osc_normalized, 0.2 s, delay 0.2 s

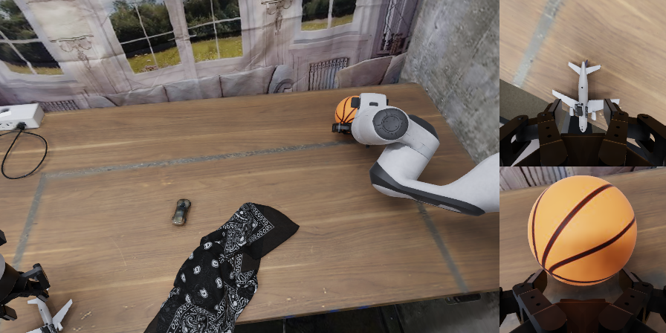R 788 -426 36, 65 -15 -75, -23 -97 0, 85. L 360 397 99, 0 0 -100, 48 -88 0, 50. Camera 106 -13 791, 61 -8 -79, -13 -99 0

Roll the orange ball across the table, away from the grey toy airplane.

[-0.001, -0.002, 0.002, 0.000, 0.000, 0.000, -1.00, 0.000, 0.000, 0.000, 0.000, 0.000, 0.000, -0.19]
